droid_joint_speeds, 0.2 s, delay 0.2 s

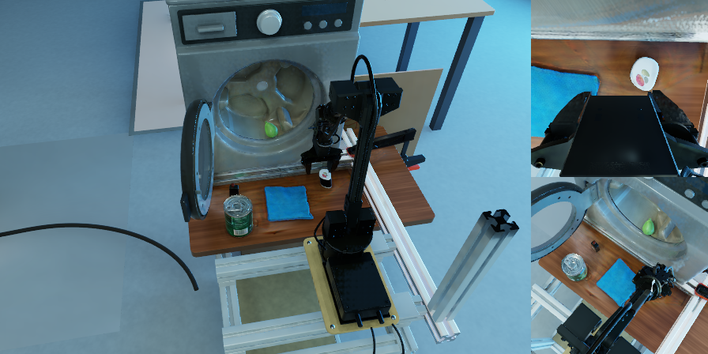R joints -2 5 44 2 35 -6, 246 -11 80, 11 2 -99, 3 -100 -2, 50. Camera -459 236 806, 69 -11 -72, -16 -99 0

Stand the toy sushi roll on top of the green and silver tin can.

[-0.14, 0.11, 0.00, 0.03, -0.15, -0.17, 0.00]
